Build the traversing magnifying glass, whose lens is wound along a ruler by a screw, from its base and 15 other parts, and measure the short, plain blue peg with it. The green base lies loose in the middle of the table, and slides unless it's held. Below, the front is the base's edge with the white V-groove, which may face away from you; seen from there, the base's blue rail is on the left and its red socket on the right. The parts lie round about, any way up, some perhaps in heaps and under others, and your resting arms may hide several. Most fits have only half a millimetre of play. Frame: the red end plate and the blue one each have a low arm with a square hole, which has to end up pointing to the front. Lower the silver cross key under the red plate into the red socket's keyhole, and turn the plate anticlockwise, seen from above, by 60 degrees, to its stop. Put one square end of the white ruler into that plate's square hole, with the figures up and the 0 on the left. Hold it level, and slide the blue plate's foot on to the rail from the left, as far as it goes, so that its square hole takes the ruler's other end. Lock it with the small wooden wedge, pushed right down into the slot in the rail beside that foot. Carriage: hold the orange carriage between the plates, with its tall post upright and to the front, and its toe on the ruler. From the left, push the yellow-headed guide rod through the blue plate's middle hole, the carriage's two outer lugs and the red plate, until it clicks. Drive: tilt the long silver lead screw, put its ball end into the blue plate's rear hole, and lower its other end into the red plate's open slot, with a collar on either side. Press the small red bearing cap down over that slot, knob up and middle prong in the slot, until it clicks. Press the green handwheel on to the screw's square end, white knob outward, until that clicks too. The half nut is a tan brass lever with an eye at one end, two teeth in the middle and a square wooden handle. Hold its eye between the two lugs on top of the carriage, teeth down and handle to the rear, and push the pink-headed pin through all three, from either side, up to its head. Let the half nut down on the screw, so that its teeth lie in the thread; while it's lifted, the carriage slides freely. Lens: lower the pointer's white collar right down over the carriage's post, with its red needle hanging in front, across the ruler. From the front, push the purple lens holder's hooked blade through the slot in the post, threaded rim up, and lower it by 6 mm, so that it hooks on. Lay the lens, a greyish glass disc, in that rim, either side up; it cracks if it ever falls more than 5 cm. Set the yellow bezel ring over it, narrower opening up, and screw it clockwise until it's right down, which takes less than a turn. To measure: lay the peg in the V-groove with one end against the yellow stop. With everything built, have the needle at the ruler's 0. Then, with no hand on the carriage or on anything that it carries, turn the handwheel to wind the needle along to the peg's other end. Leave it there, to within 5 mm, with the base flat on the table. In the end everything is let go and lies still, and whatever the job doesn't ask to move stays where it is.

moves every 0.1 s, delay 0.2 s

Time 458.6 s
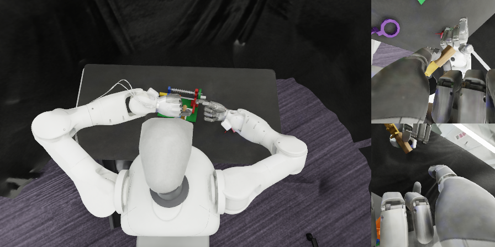C572 R523747355422438494559430461031e604714287 L502741341549581532587451489013e389687304

R507502504503503495500
R507503504503503495500
R510505506505505492500
R511504506506506491500
R507502504503504495500 Le502495500
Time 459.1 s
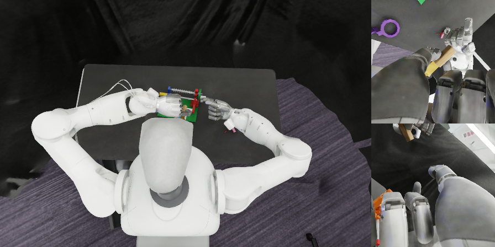C572 R527750358414449497546426451031e606712284 L502741341549581532587451489013e389686304

R504501502502502497500 L499502506501500501490e504494502
R504502502502502497500 L498504511502500502490
R505502503502503497500 L497506512502500503490
R505502503503503496500 L498506512502500503490
R505502503503502496500 L498506512502500502490
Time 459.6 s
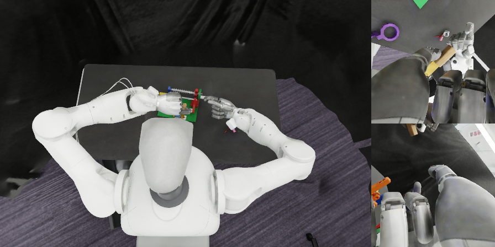C572 R531751359409458500535425444031e608710281 L502742344548581534588453489013e390685304

R505502503502502497500 L497506512502500502490
R505502503502503497500 L497506512502500503490
R503501501502502497500 L499504508
R503501501502501497500 L499504508502500502490
R504501502502502497500 L497505511502500502490e507492504
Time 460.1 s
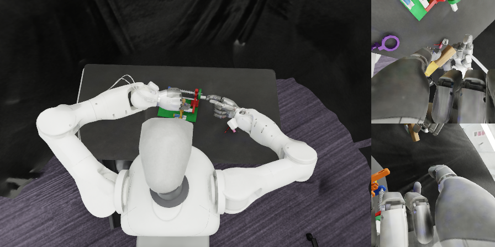C572 R533752361407464503527425439031e609709280 L501745351544582537590457487013e393685307

R505502503502503497500 L497505512502500502490e509491504
R505502503502503496500 L498504513502500503490
R505502503502502496500 L497505513502500503490
R504502502502502497500 L497506512503500502490
R504502503503503496500 L497506512503500503490
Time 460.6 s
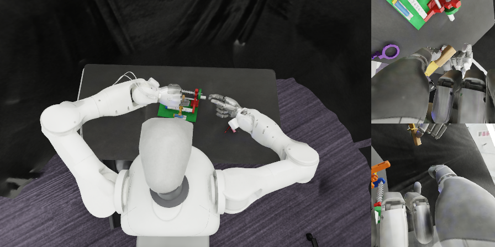C572 R536753362405470505520426436031e609708279 L500747357541582540591461486013e396683309

R503501502502502497500 L499504508e508492503
R504501501501501498500 L498504508501500502490e508492503
R504502502502502497500 L498504511502499502490
R505502503503503496500 L497505512502499502490
R505502503502503496500 L497506513502500503490
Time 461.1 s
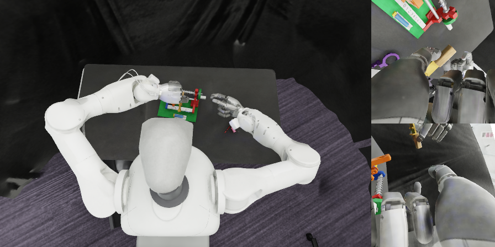C572 R538754363403475508513427432031e610707278 L499750363538582544593465485013e400681310

R505502503502502497500 L497506512502500503490
R504502502502502497500 L497506512502500503490e511492504
R504502502502503496500 L497505513503500503490e513491504
R503501501502502497500 L499502508
R503501502502501498500 L498503508
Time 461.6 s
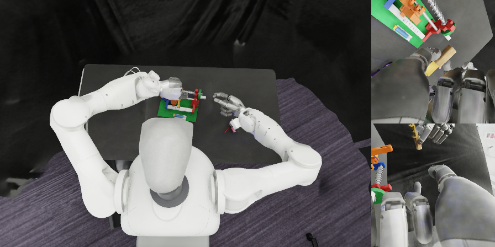C572 R540755364402482512504430429031e610706276 L497753370533582547594471485013e404681312

R504502503502502497500 L497505512502500502490
R505503503502503496500 L497506512503500503490
R505502502502503496500 L497505512502500503490e513494504
R505502502503502497500 L497505513502500503490e514493504
R505502503503502497500 L498505513503500503490
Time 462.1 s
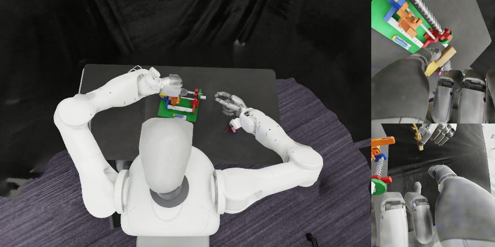C572 R542756366402487516497432427031e611706275 L497755376530581550595474484013e407681314

R504503503502503496500 L498505513502500502490
R503501501501502497500 L498503508
R503501501501501498500 L498504508502500502490e510494502
R504502502502502497500 L497505511503499503490e514493503
R505502503503503496500 L497504513502499503490
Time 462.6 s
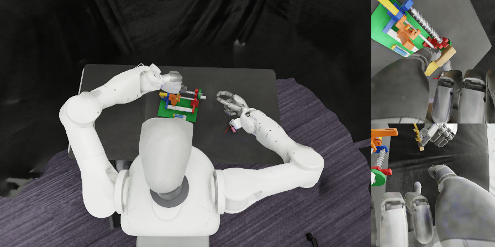C572 R545757367402492520490435424031e611705274 L496757382528580553596478483013e413680316

R505502503502502496500 L497504513502500503490
R505503502502502496500 L497505512502500503490
R505503502502503496500 L497505512502500502490
R504502502502503497500 L497506513503500502490e514498504
R503501502 L498504508e514495502
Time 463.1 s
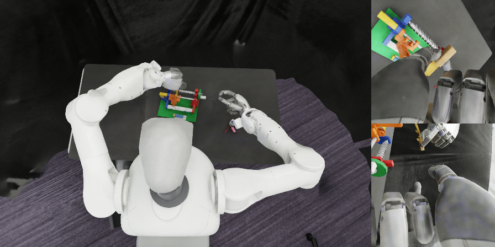C572 R547758368403499524482440422031e611705274 L495760388523579557597483483013e418680318

R503502502502501497500 L498502508502500502490
R504502502502502496500 L497503512502500503490
R504502502502503497500 L497505513502500503490
R504502502502503497500 L497505513502500503490
R505502502502502496500 L497505512502500503490
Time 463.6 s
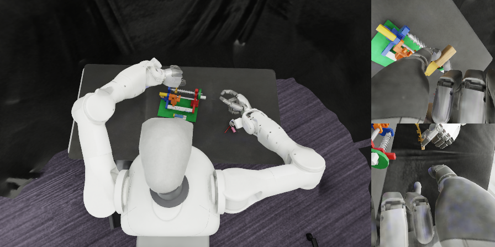C572 R549759369404503528475444421031e612704273 L494762394520577560598488483013e423681319

R505503503503502496500 L497505512503500503490
R505503503503503496500 L497505513503500503490
R502502501501502498500 L498503508
R503501501501501498500 L498505506501500502490
R505502503502502496500 L497508509502500503490
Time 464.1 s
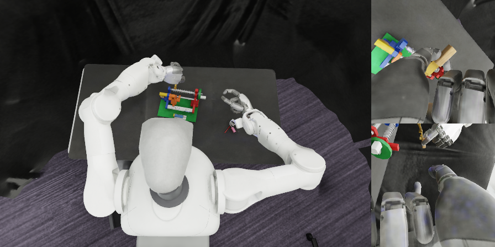C572 R552760371406508533468449420031e612704273 L493765401517576563598492483013e428685321

R506503504503503495500 L497510509503500503490
R506503503503503496500 L497510510503500503490
R505502502503503496500 L497509510502500503490e512506502
R505502503502503496500 L498508508502500502490e512505502
R503502502501502497500 L499505506
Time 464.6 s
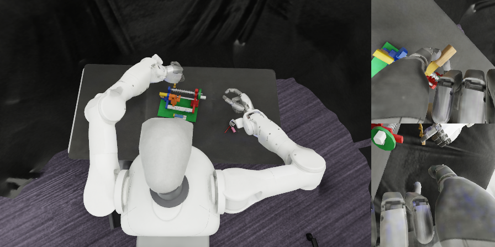C572 R554761372408513538460455420031e612704273 L491770405513574566599498483013e431689322

R503502501501501498500 L499505500501500501490
R503502501502501498500 L499505495
R503502502502502497500 L499505495
R502502502501502498500 L499504496
R502501501501501498500 L499504496
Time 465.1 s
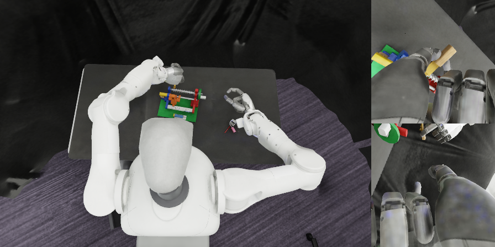C572 R556762373411517542455460420031e612704272 L491774405512573567599499483013e433690322

R502501501 L499503497
R502501501501501499500 L499503498
L498502498
R500501500500501499500 L498502498e505494499
R501501501501501498500 L499501499e507494500
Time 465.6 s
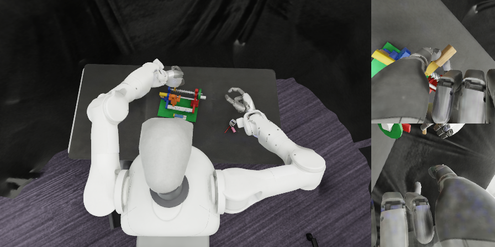C572 R558763374412519544452463421031e612704273 L492776403512573567599499483013e433690322

L501501498
R501501501 L499501498
R501501501500501499500 L499501499
L499501500
R501501500 L499501499
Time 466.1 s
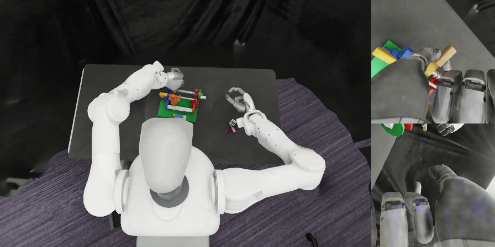C572 R558763374413520545450465421031e612704273 L492778402512573567599499483013e434689322

R501501500501500499500 L498501498
R501501500 L498501499
R501501500501501499500 L499501500
R500501500 L499501499
R500501501 L499501499
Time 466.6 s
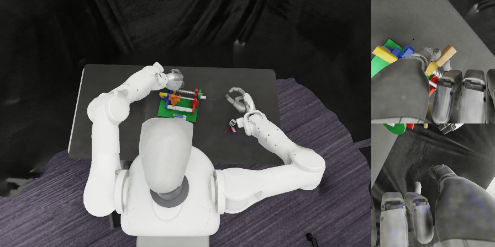C572 R559763374414521547449466421031e612704273 L491779401512573567599499483013e434689322

R501500501500500499500 L499501499
hold
L498499501
L498499501
L498499501e504496500
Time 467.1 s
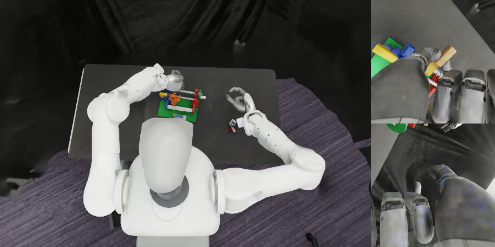C572 R559763375415522547448467421031e612705273 L492780400512573567599499483013e434689322

L498498502e505496500
L500498501
hold
hold
hold
hold
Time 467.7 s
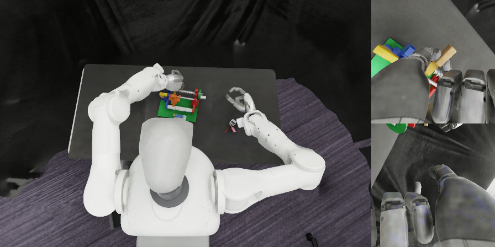C572 R559763375415522547448467421031e612705273 L491780400512573568599500483013e435688322

hold
hold
R501504496495506503500
R503507493490512506500
R504507491489514506500
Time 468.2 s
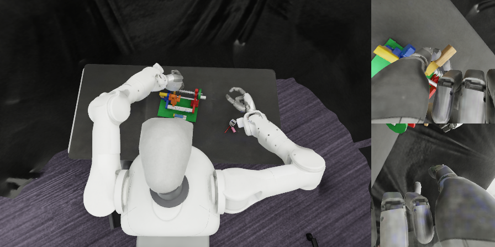C572 R559764374415522548447465423031e612704272 L491780400512573568599500483013e435688322

R503507491489513506500
R503508491488513506500
R504507492488514506500
R504507492489513507500
R503507491489513507500
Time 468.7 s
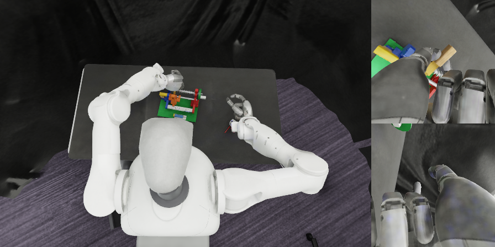C572 R561768370427524564436444447031e613703269 L491780400512573568599500483013e435688322

R503507491489513507500
R503507492489513507500
R503507492488513507500
R503507492488512508500
R503507492489512508500
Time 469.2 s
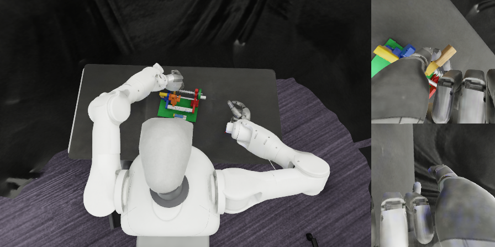C572 R563772366441529575435427478031e613702268 L491780400512573568599500483013e435688322

R503507492489512507500
R503507492488512507500
R503507492488513508500
R502507492489512508500
R502507492489512508500
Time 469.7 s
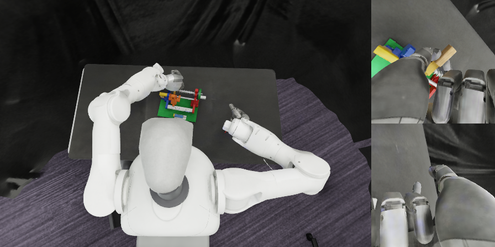C572 R565776362454539580446416509031e613702269 L491780400512573568599500483013e435688322

R503507492489512509500
R503507492489512509500
R504506493490512509500
R504504495491512509500
R503507492489512509500
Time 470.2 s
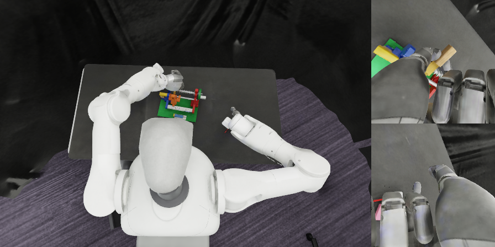C572 R567780357465548580467414538031e613701270 L491780400512573568599500483012e435688322

R503506493490512509500
R503505494490512510500
R503507492490512510500
R503506493490512510500
R504507493490512510500
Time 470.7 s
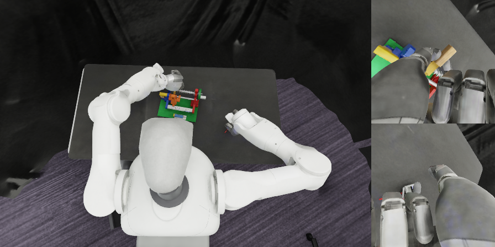C572 R569784353474558577494419559031e612698272 L491780400512573568599500483012e435688322

R503506493491512510500
R503507492491512511500
R504507492492512511500
R504507492492512511500
R504507492492512512500
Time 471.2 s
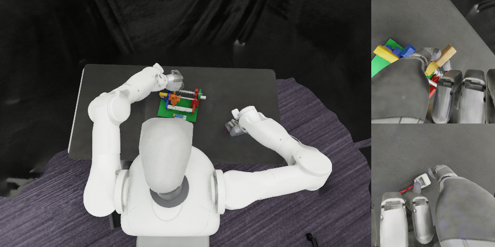C572 R571788348478566572525433570031e613698271 L491780400512573568599500483012e435688322

R504507492492513511500
R504507492491513511500
R504507493492512511500
R504508492493512512500
R503507492493512512500
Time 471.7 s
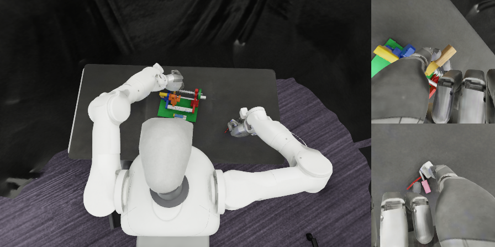C572 R573792344479572567554452569031e613698270 L491780400512573568599500483012e435688322

R502504495496507507500
R502504496497507506500
R503505495496509508500
R503505495496508507500
R502505495497507507500
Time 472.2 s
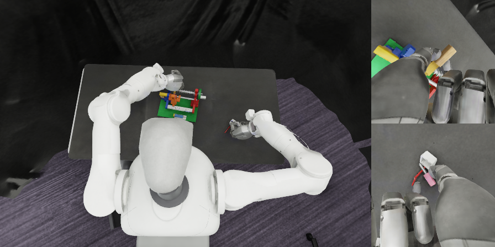C572 R574795340477573564573469561031e613699268 L491780400512573568599500483012e435688322

R502504495497507507500
R503504496497507506500
R502503497497506505500
R501503497497505505500
R501503496498505505500
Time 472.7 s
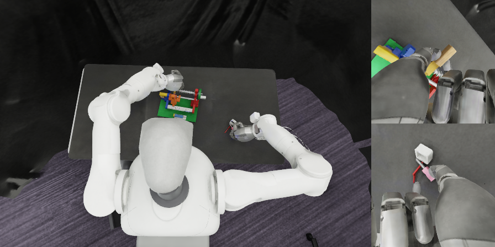C572 R575798337476574563584483552031e613699267 L491780400512573568599500483012e435688322

R501503497498505504500
R502503498498505504500e499497503
R501502498498504504500
R501501499499503503500
R501502498499502502500
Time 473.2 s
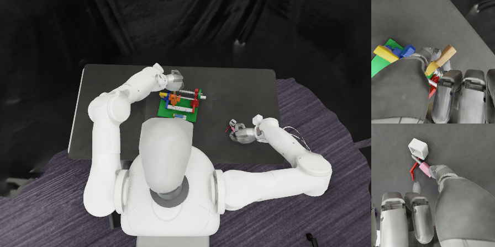C572 R576799335475574562589492545031e613699268 L491780400512573568599500483012e435688322

R501502498499503502500
R501502498499504503500
R501502498498504504500
R501502498498504504500
R501502498499503503500
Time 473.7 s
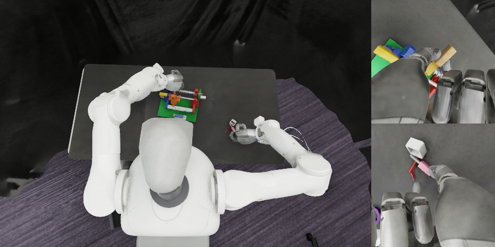C572 R576800334475574562592498540031e613699268 L491780400512573568599500483012e435688322

R501502498499503503500
R501503498498504503500
R501502499499503502500
hold
hold
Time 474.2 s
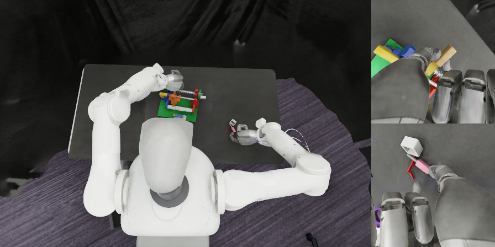C572 R576801333474574562594505534031e613699268 L491780400512573568599500483012e435688322

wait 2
R499503501499499499500
R499506503498499499500
R498506504498499499500
R498505503
R498505502498500499500
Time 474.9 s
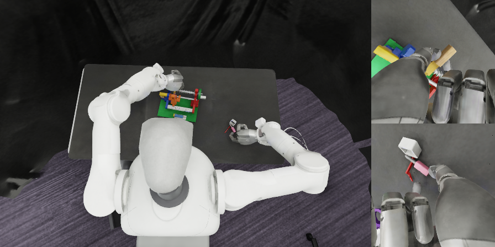C572 R576803334475576560594504534031e613700270 L491780400512573568599500483012e435688322

R499503502
R499503502499499499500
R498504502
R498504502
R499503502499500499500
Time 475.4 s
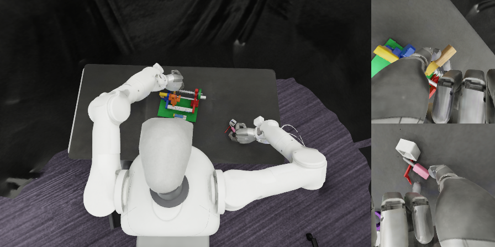C572 R576805335476577558594503535031e612701273 L491780400512573568599500483012e435688322

R499502502
R499502502
R499503501499499499500
R499503501
R499502502
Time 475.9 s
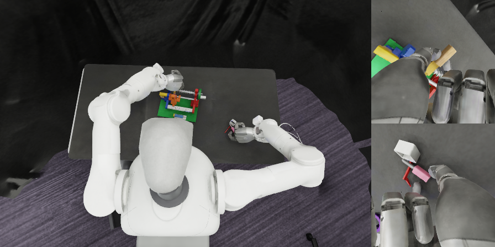C572 R575807336476578557594503535031e611701276 L491780400512573568599500483012e435688322

R499502502499500500500
R498503502
R498503501
hold
R500502501e498497506
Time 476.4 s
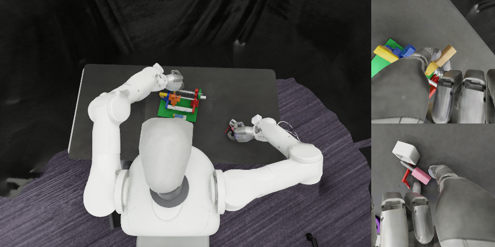C572 R575808337477579556593502536031e610702278 L491780400512573568599500483012e435688322

R499502502e497498508
R499502502
R500502502
R499502502
R499502502
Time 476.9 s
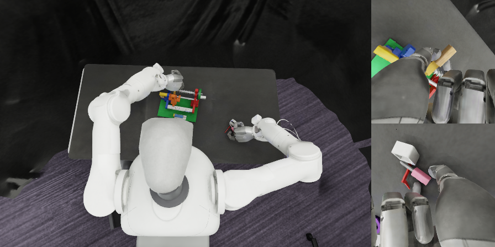C572 R575808337476580556594503535031e610701279 L491780400512573568599500483012e435688322

R500500500
R500500500
R499499499
R500497498
R501499500
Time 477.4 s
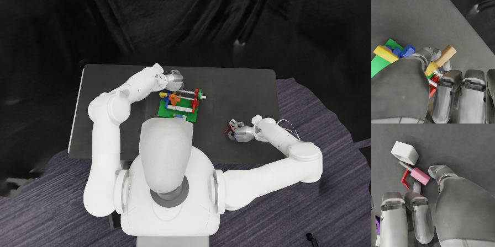C572 R575808337477579556594503535031e610701279 L491780400512573568599500483012e435688322

R499501501
R499501502
R499500502
R499500502
hold
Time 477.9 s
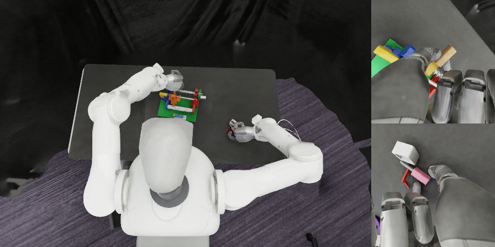C572 R575808337477579556593502535031e610701279 L491780400512573568599500483012e435688322

hold
hold
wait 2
R500500500499500500468
R500500500499500500468
R500501500500499500492
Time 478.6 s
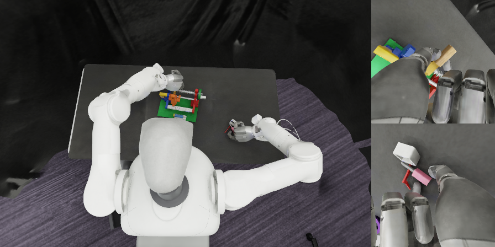C572 R575808337477580556593503535021e610701279 L491780400512573568599500483012e435688322

R500501500500500500493
R500500500500500500493
hold
hold
hold
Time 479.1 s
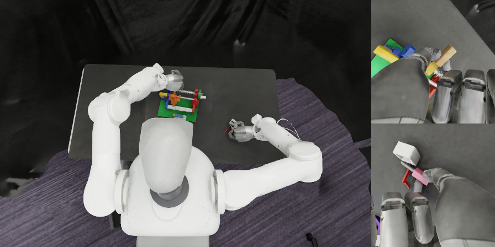C572 R575808337476580556593503536010e610701279 L491780400512573568599500483012e435688322

hold
R500500500500500500514
R500500500500500500514
R500500500500500500509
hold
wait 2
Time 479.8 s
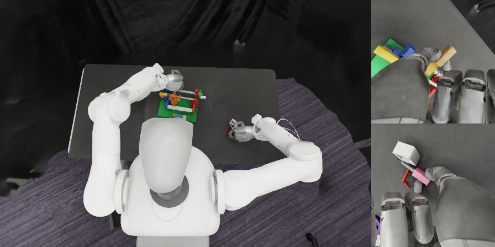C572 R575808337476580556593503536019e610701279 L491780400512573568599500483012e435688322

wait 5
R500501500500500502500
R500502500501500504500
R499502500501500505500
R500502500501500505500
hold
hold
hold
